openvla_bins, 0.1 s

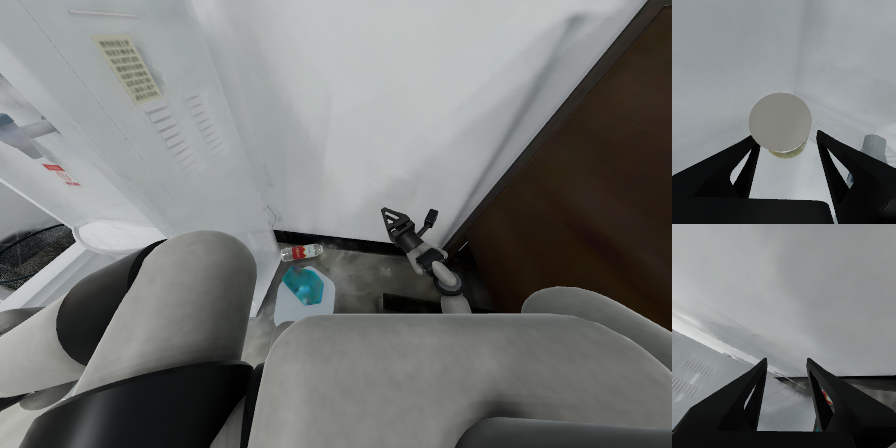R 155 -28 582, -47 -72 51, 35 38 86, 49. L -485 134 717, -27 -12 96, 94 -25 23, 68. Base. Camera 743, -1 -70 -72

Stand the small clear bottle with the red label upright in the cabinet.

128 128 128 128 128 128 139 128 127 128 129 128 128 196 128 128 128
